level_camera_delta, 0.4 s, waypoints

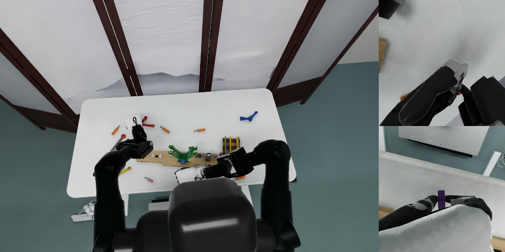R -24 1095 273, -4 99 10, -95 0 -31, 9, tips -18 144 183, -14 175 188, -25 143 149, -46 148 144, -68 151 138. L -272 1084 585, 28 89 36, -45 -20 87, 23, tips 44 119 189, 45 182 194, 49 130 149, 69 135 140, 89 138 130. Camera 1143, 0 88 47, 100 0 0

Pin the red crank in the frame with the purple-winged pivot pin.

R500500500500500500491t500500500m500500500 L510490504499528524477i500500500
